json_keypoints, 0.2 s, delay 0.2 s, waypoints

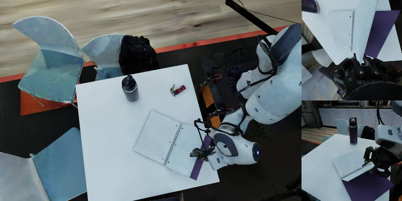R 415 293 170, 50 -9 -86, -72 50 -48, 30. Camera 633 247 1244, -6 -26 -96, -97 23 0
{"arm": {"points": [354.4, 304.2, 272.8, 432.7, 280.4, 181.7, 396.9, 305.5, 157.9]}}

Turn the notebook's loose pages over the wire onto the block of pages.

{"arm": {"points": [356.7, 306.0, 271.8, 435.2, 282.3, 180.9, 399.9, 307.3, 157.2]}}
